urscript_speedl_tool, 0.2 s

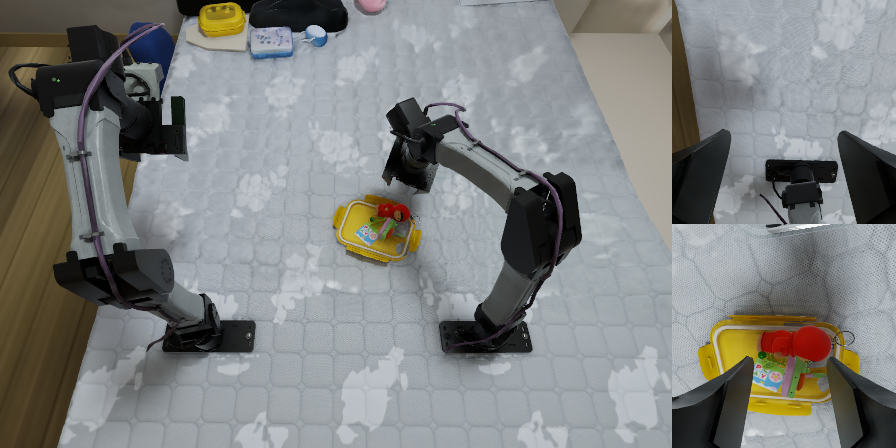R 171 770 512, 4 92 38, 94 10 -34, 60. L -327 576 449, -2 89 46, 100 1 2, 87. Camera 889, 1 89 46, 100 -1 0

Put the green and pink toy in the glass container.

speedl(in_tool([-0.123, 0.025, -0.046, 0.02, 0.02, 0.20]), a=5) # right
rq_move(102) # right
speedl(in_tool([0.000, 0.000, 0.000, 0.00, 0.00, 0.00]), a=5) # left
rq_move(0) # left
